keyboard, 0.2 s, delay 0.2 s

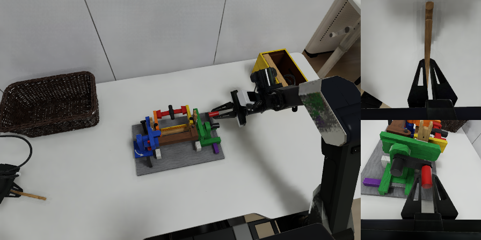R 112 596 373, -96 25 -13, -19 -24 95, 15. L -452 631 136, 1 100 1, 19 -1 98, 7. Camera 671, 0 86 51, 100 0 0

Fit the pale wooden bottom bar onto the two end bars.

R> x15 L> d9 r41 s10 i4 j3 x7
